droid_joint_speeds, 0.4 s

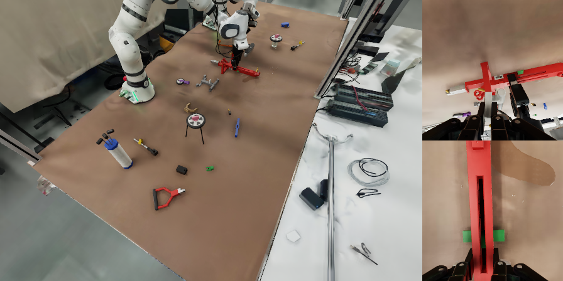R joints 59 38 -9 -101 9 138 46, 404 1 22, -1 0 -100, 2 -100 0, 27. L joints -14 1 -24 -150 -99 146 -28, 340 153 134, 4 -74 -67, 98 -9 16, 11. Camera 855 -1124 852, -29 49 -82, 87 49 -2

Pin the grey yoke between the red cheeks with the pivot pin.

[0.00, 0.00, 0.00, 0.00, -0.01, 0.00, 0.01, 0.99, -0.05, -0.01, -0.04, 0.00, 0.14, 0.10, -0.59, 1.00]
